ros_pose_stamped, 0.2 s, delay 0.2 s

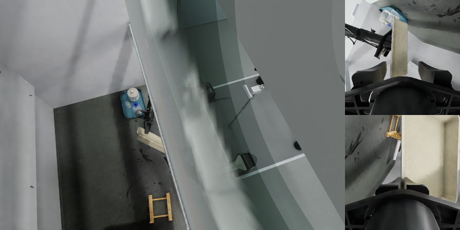R 550 -73 195, 48 86 -17, -24 31 92, 5. L 462 104 226, 48 -85 -22, 72 52 -47, 66. Camera 522 328 1325, -13 -37 -92, -94 33 0
right_pose: {position: {x: 0.5498, y: -0.0733, z: 0.1953}, orientation: {x: 0.052, y: 0.762, z: 0.584, w: 0.276}}
right_gripper: {position: 0.0046}
left_pose: {position: {x: 0.4617, y: 0.1044, z: 0.2261}, orientation: {x: 0.217, y: 0.750, z: -0.439, w: 0.444}}
left_gripper: {position: 0.0660}

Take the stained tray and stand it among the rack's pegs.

right_pose: {position: {x: 0.5498, y: -0.0733, z: 0.1953}, orientation: {x: 0.051, y: 0.762, z: 0.584, w: 0.277}}
right_gripper: {position: 0.0000}
left_pose: {position: {x: 0.4750, y: 0.0817, z: 0.2249}, orientation: {x: 0.216, y: 0.747, z: -0.437, w: 0.452}}
left_gripper: {position: 0.0656}
